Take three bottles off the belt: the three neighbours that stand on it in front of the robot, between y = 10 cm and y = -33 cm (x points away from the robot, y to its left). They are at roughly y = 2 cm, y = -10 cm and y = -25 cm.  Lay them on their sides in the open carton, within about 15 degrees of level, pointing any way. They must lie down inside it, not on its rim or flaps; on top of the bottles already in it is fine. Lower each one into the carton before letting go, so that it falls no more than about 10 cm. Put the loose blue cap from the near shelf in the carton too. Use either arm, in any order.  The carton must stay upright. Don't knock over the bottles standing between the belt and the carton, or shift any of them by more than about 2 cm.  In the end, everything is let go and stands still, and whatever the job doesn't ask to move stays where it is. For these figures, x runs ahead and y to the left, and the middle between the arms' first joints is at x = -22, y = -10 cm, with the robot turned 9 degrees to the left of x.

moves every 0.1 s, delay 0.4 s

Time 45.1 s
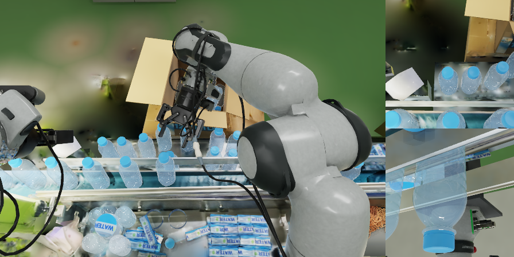C561 R481696340461551423588496453080e545602298 L417641324499587549600500501089e432603173

R491529483
R492527485
R493525486
R495520489
R496515493
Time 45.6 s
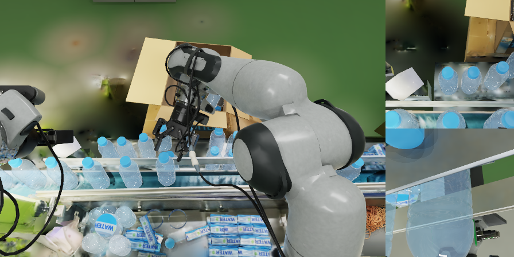C561 R478705334461551423588495453080e544603298 L417641324499587549600500501089e432603173

R498510496
R499506498
R499504499
R499504500
R499504500501499502460
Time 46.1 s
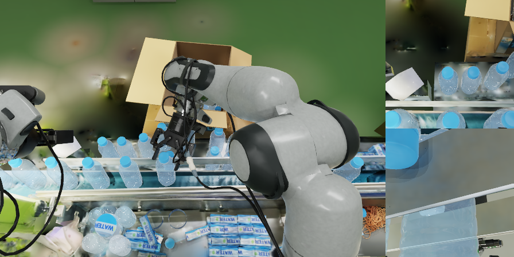C561 R476712330461550423588495453080e543603298 L417641324499587549600500501089e432603173

R499504500501499502460
R499503499501499502460
R500503499501499501460
R500502500500499501460
R500501500500499500460
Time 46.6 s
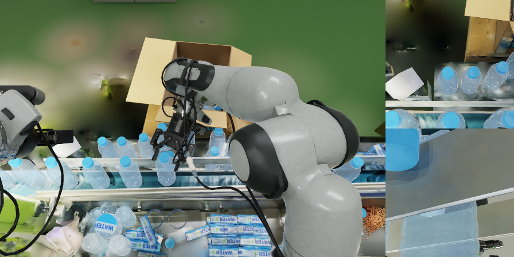C561 R476712330461550423588496453065e543604298 L417641324499587549600500501089e432603173

R500489501500500500460
R500478502
R501462503
R501445504
R502431505
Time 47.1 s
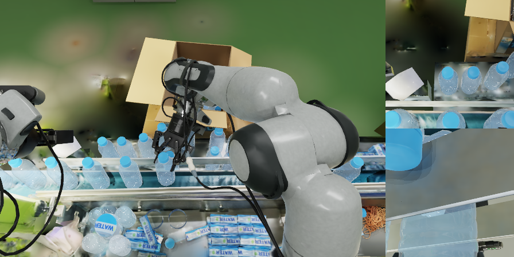C561 R475712330461550423588497453059e543602297 L417641324499587549600500501089e432603173

R504423505
R505426504
R505432503
R505450501
R505465500498501498490
R505477499497501498490
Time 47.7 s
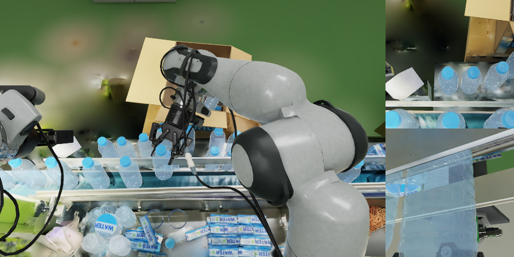C561 R475695333461551424589500454058e543598294 L417641324499587549600500501089e432603173

R505482499496501498490
R505482499496501498490
R505483499496501498490
R504484501497501499490
R502487502
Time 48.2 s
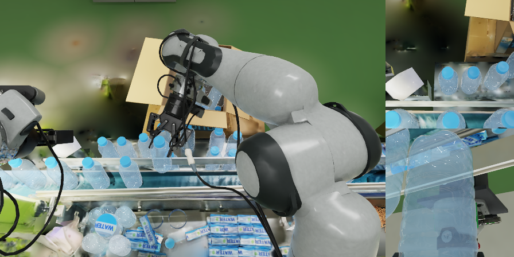C561 R475688333461552424589500454058e544595290 L417641324499587549600500501089e432603173

R500492501
R499496499
R498499498
R499500498
R500501498
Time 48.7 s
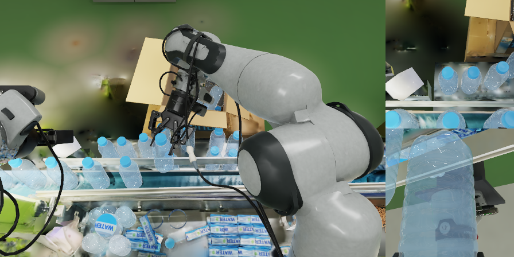C561 R476684333461550423588497453058e544595290 L417641324499587549600500501089e432603173

R501501499
R501502499
R501502499
R501502499
R501502499
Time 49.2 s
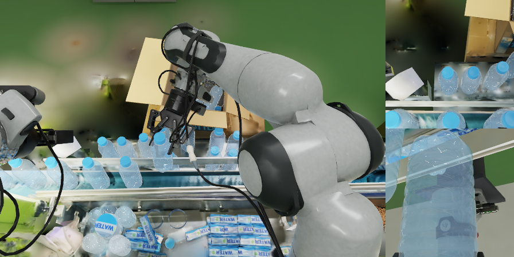C561 R476684333461550422589497454058e545595290 L417641324499587549600500501089e432603173

R501502499
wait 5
R502494514506499499490
R503489527511498498490
R505486541515497497490
R508487550518496496490
R508491551518495495490
R508498553518495495490
R507504555519495495490
R506509556518495496490
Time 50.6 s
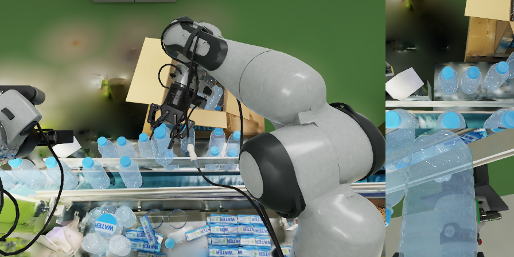C561 R477680342462560429589502454058e545594289 L417641324499587549600500501089e432603173

R505515557518495496490
R504519558518494496490
R504523559518494496490
R503528558518495496490
R503532557518495497490
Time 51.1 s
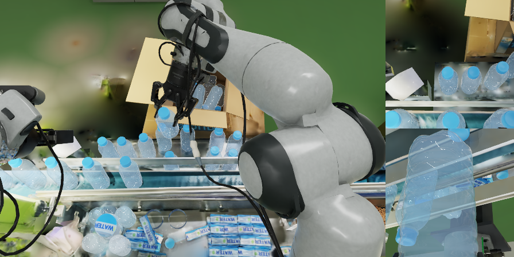C561 R479677357465574442589507456058e544595290 L417641324499587549600500501089e432603173

R503534556517495497490
R503528544513495497490
R503530542513495496490
R502533544514495496490
R503537548515495496490
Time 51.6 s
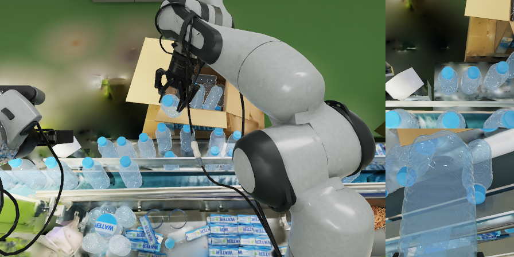C561 R481685375468586460590515459058e543598293 L417641324499587549600500501089e432603173

R502531539512496497490
R502533539512496497490
R503535541513496496490
R503538545515496496490
R502533537512495496490
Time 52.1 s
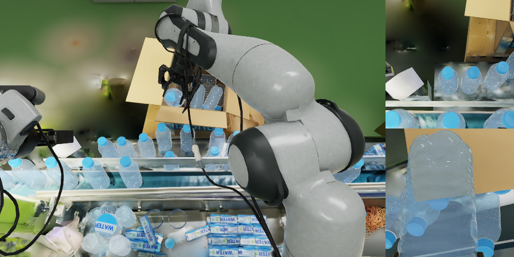C561 R483695387469591472591519462058e541601296 L417641324499587549600500501089e432603173

R502535536512495496490
R502536538513496496490
R503539543515496496490
R502533535512496496490
R502535534512496496490
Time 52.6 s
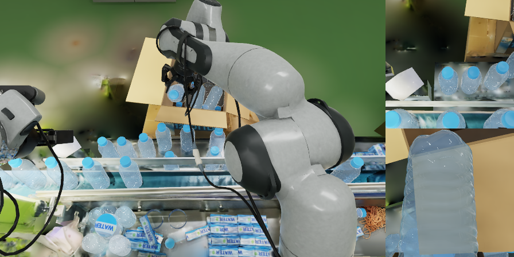C561 R484704397470594483591522464058e540605299 L417641324499587549600500501089e432603173

R502537536513496496490
R502539541515496496490
R502534534512496496490
R501536534512496496490
R501536537513496496490
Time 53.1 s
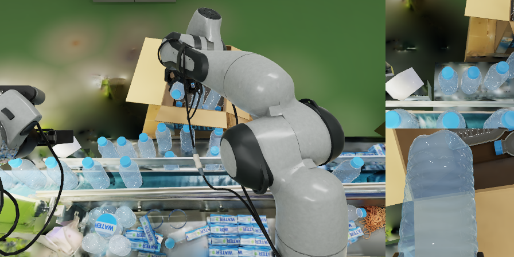C561 R485714408471596497590527467058e539610302 L417641324499587549600500501089e432603173

R500538543515496496490
R499532536512496496490
R498535538512496496490
R498537540513496497490
R498540545515496497490
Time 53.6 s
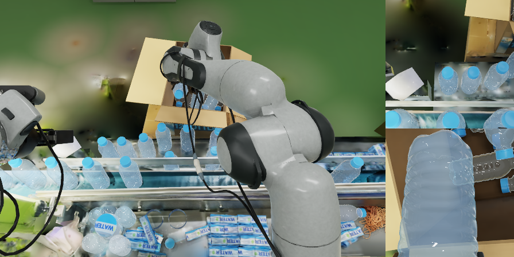C561 R487725418471595510590531469058e538616306 L417641324499587549600500501089e432603173

R498534538512496497490
R497537537512496497490
R497538539512497497490
R497540542514497497490
R496534536512497497490
